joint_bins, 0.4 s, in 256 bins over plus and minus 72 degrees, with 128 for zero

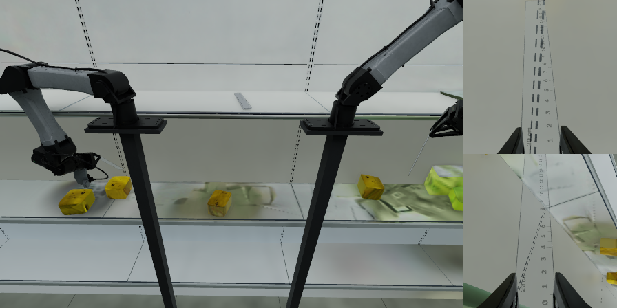R joints -97 130 82 -65 -28 20, 37 -632 -30, 51 27 -81, -76 59 -28, 27. L joints 78 177 75 32 69 -117, 225 603 -250, 94 -8 -33, 5 99 -9, 27. Camera -614 -1 255, 87 1 -50, 1 -100 0

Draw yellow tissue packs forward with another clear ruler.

134 168 146 151 100 166 42 128 128 128 128 128 128 40
